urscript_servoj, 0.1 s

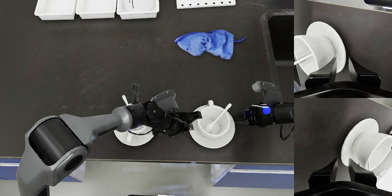R joints -10 114 -50 62 47 -68, 331 -226 45, 17 61 -77, -17 79 59, 24. L joints -42 119 -67 -49 21 -11, 294 -56 47, 14 -53 -84, -17 82 -54, 24. Camera 13 -7 853, 43 9 -90, 6 -100 -7
servoj([-0.1757, 1.9869, -0.8740, 1.0783, 0.8258, -1.1873]) # right
rq_move(185) # right
servoj([-0.7368, 2.0828, -1.1706, -0.8581, 0.3708, -0.1881]) # left
rq_move(185) # left

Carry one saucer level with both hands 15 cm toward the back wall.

servoj([-0.1527, 2.0098, -0.8607, 1.1168, 0.7947, -1.2215]) # right
rq_move(183) # right
servoj([-0.7433, 2.1236, -1.1852, -0.8936, 0.3547, -0.1552]) # left
rq_move(184) # left
